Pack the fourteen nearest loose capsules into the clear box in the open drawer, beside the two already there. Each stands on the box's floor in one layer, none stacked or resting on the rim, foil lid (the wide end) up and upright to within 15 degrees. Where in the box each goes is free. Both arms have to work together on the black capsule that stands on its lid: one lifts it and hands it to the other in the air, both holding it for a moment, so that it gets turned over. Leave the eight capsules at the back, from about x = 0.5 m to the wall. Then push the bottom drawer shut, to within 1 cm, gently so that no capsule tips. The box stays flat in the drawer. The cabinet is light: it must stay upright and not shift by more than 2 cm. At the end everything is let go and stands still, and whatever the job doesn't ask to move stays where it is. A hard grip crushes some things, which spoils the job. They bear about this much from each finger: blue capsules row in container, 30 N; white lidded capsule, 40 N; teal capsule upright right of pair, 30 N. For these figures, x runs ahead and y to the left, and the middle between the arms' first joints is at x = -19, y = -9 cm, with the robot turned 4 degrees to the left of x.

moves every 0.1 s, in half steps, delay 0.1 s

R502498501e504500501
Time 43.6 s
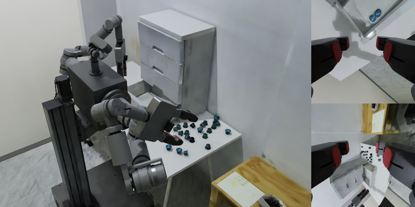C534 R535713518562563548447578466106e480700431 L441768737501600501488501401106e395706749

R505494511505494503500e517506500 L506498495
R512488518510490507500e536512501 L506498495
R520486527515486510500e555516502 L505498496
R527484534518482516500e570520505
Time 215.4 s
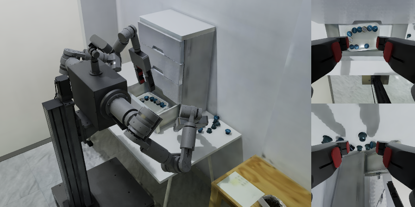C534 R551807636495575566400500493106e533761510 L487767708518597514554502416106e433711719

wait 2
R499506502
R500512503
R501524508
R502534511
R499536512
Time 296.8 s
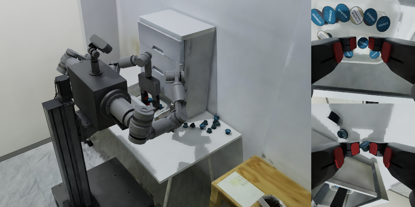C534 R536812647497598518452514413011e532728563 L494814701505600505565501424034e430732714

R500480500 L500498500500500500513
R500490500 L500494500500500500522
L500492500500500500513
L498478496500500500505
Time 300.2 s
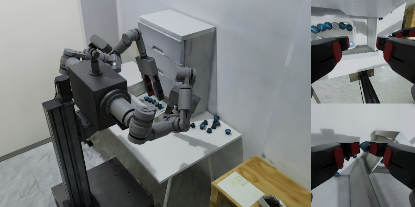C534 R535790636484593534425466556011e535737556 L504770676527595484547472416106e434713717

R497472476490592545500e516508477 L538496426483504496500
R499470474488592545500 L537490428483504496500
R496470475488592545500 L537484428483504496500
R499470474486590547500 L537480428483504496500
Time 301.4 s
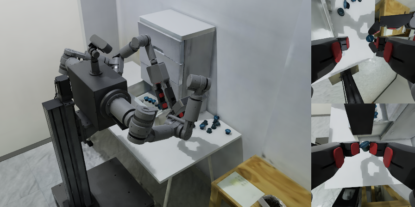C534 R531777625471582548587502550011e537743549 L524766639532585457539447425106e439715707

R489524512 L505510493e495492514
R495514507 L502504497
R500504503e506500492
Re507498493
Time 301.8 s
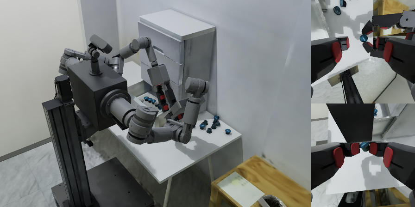C534 R530781627470582548588504547011e536746546 L525768636532584456538446424106e439715708

hold
hold
hold
L502506497
L506512495
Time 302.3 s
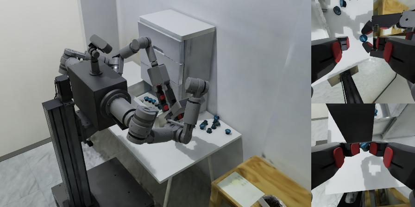C534 R530781627470582548588504547011e537746546 L525768636532584456538446424106e439715707

L514526483
L521538478
L521542473500500500495e504504491
L521542473500500500495e504504491
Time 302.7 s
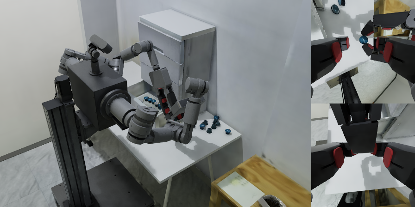C534 R530781627470582548588504547011e537746546 L528774634533584457538446425098e439717705

L516538477500500500493
L513532482500500500493
L509522487500500500493
L506514492500500500493
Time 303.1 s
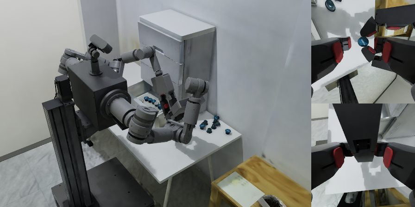C534 R530781627470582549588504547011e537746546 L532781629533584456538446425056e440718703

L504506498500500500493
L501504498500500500493
L500504500500500500493
R500500500 L503504500500500500493
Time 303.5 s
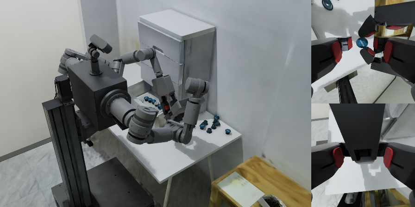C534 R529781628470582549588504548010e537747546 L532782628533584456538446425048e440719702

L503504500500500500493
L501504498500500500493
L500500500500500500493
R502494497 L500500500500500500493
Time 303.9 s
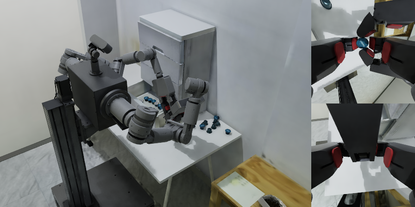C534 R529781628470582549588503548007e536747546 L532783627532584456538446425033e440719702

R502494497 L503500500500500500493
L500500500500500500493
L500500500500500500495
L500500500500500500495
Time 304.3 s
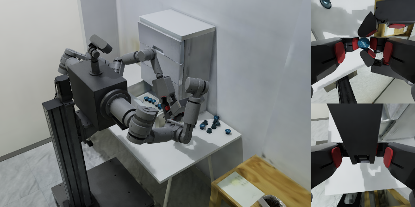C534 R529780628470582549588503548006e537746546 L532783627532584456538446425023e440719702

L499500502500500500495
L500500500500500500495
L500502500500500500505
L500502500
L501502498
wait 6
R502496497499500502540
R503492495499500502540
R502492494500500500540e514494488 L500500500500500500496
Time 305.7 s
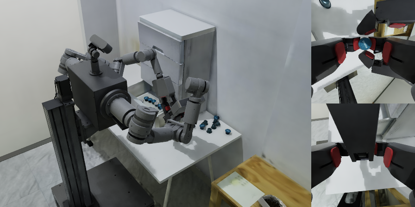C534 R530781627470582548588504547052e537746546 L532783626532584456538446425003e440719702

R500490497501500498540e513494485
R503492495500500500540 L495490507
R502492497500498500523 L493480510500500500507
R518484498502486487509 L483458524
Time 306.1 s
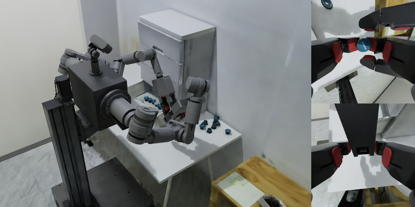C534 R531779625470583548588505547105e540743544 L531782629532584456539447425002e440718703

R536476498506476475500 L472438536
R555498522506454450500 L462442561505496503500
R566524545505438430500 L453456577510494507500
R572538561500426424500 L443480597514490512500
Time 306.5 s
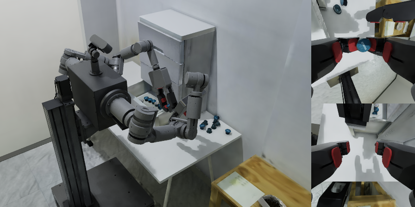C534 R542780629485589544567477570106e543737546 L524771640531586460542450424002e438713709

R577546564494420422500 L438498611517488514500
R577548567487416422500 L437508617518486516500
R576548569480416424500 L438510618521486515500
R575548568473416431500 L441522618520486514500
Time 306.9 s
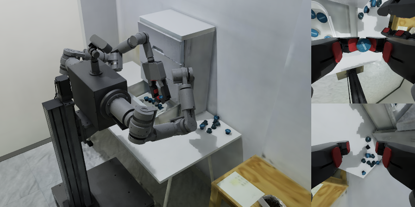C534 R558790642513593534497466594106e541731553 L511771664525593474554465423002e435709717

R574548565466418434500e460476560 L442532616518488516500e486514520
R559548554471438448500e456496552 L445544615518488516500e488526514
R542552545478454462500 L449550613517488514500
R521544525487476484500 L450554612517486514500
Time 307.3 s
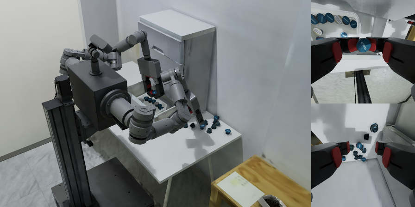C534 R570800654534590527446496584106e535727562 L500779687516598488563481425002e431710721

R512528511495492494500 L449554613517486514500
R502514504 L452558606516488512500e481540513
R498504503e490514503 L457560599516490512500e483546507
Re490514503 L470566570510492510500
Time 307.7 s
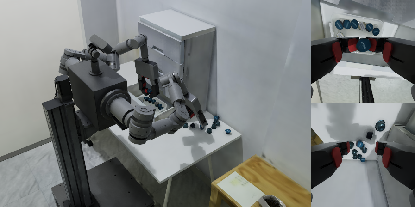C534 R573803655536590525443500582106e533728563 L490791709507600502571496430002e427716725

R496500502 L484566543507494505500
L493552520
L497536508
L502516501e499520492
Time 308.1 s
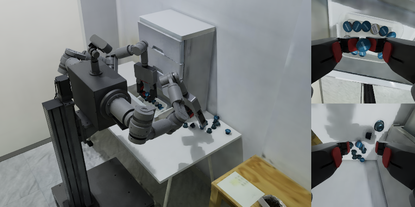C534 R572804655536590525443500582106e532729563 L487801715505600505573500432002e425722726

Le503512492
hold
hold
hold
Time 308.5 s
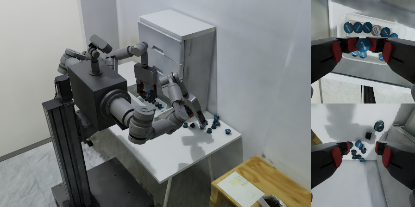C534 R572803655536590525443500582106e532729564 L487803717505600506574500432002e424724726

hold
hold
R503506502 L498506499500498500500
R505514503 L500510497500494500500
R506528502 L498520496498488499500
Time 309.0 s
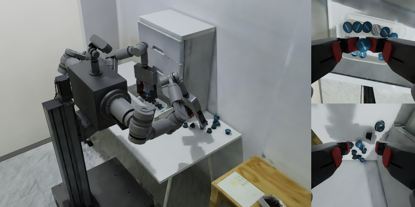C534 R573804655536590525443500582106e532729563 L487803716505600506574500433002e424725726

R506538502 L500528497498486499500
R504542501 L500534497500488500500
R502542501 L500534497500490500500
R500526500 L500520497500494500500
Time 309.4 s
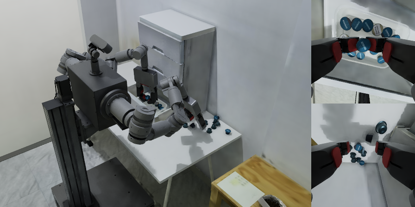C534 R573813656536590525443500582106e531732563 L487810715505600505580499440002e423728725

R500508500 L500506500
hold
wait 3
R500512500 L500510500
R501524498 L502520501
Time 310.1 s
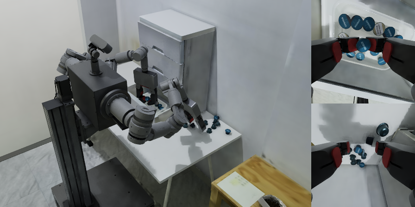C534 R573814656536590525443500582106e530734562 L487811715505600505580499441002e423730724

R502518494 L502518501
R504512488 L500512500
R509504480 L509504491500506500500
R511502474 L518500486500512500500
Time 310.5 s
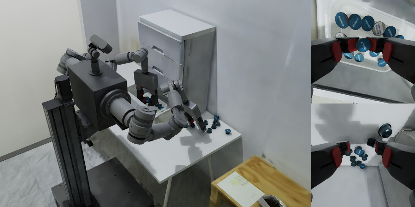C534 R574817654536590525442500582106e531736560 L488814715505600505580499440002e423731724

R510502468 L526500481500516500500
R512500466 L532498476500520500500
R510500465 L526498481502516501500e523494475
R505502465 L518498486502510501500e517500476
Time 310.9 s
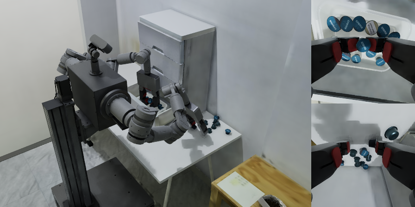C534 R576817647536590525442500582106e534739554 L494814711505600505572500430002e426729721

R503502465e499528474 L502500484500510500500
R500500466e497530476 L489502480500514500500
R500500466 L481504474502520501500
R500500466 L476504471502522501500
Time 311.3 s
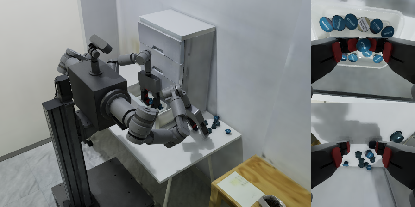C534 R576817640536590526443500582106e535744549 L493814706506600505564500423002e427730719

R501502464 L480502476500516503500
R500502466 L486502485500510503500e499518487
R501502464 L505500489500502500500e507512480
R501500464e495524477 L520502489498496499500
